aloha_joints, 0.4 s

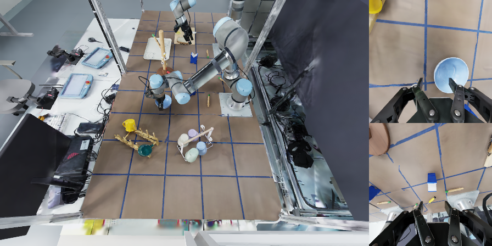R joints 93 -84 99 -78 -81 17, 381 -180 216, -48 14 -86, -28 -96 0, 64. L joints -66 -113 -98 -61 81 24, 605 458 91, 0 -16 -99, 3 -99 16, 74. Camera 447 1137 1015, -2 -49 -87, -100 -1 3
[-1.146, -1.978, -1.712, -1.073, 1.414, 0.414, 0.85, 1.620, -1.459, 1.720, -1.354, -1.420, 0.292, 0.73]

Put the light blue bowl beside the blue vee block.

[-1.157, -2.018, -1.755, -0.988, 1.413, 0.401, 0.39, 1.620, -1.459, 1.720, -1.354, -1.420, 0.292, 0.73]
